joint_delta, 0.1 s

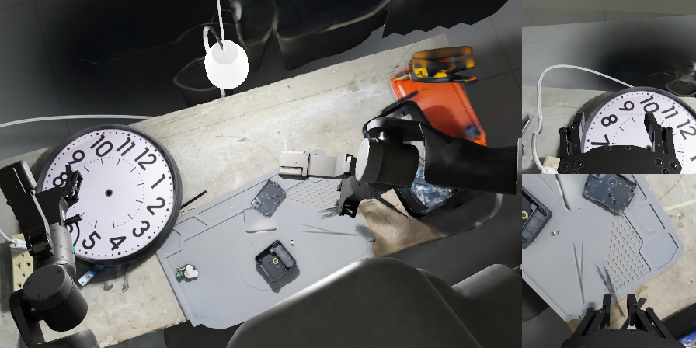R joints 16 56 -62 -114 43 64 -3, 234 -189 64, 7 11 -99, 81 -58 -1, 19. L joints 13 13 2 -105 -11 37 -2, 467 238 151, 80 -9 -60, -12 -99 0, 72. Camera 106 35 1243, 19 -10 -98, -46 -89 0

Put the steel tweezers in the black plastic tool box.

R554502433509446497555499
